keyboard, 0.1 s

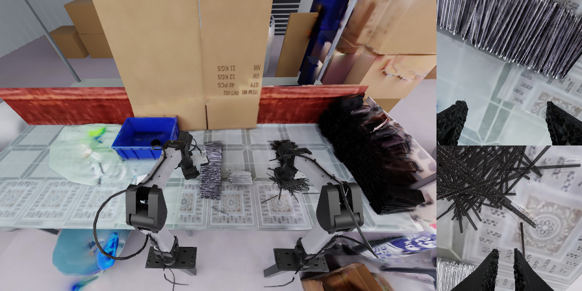R 298 792 414, -1 100 2, 26 2 -97, 18. L -140 739 469, 15 97 21, 35 15 -92, 77. Camera 877, -1 76 65, 100 2 0

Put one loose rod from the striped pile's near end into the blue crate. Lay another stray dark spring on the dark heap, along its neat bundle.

R> a4 s3 L> d9 f4 s9 k1 e3 l1
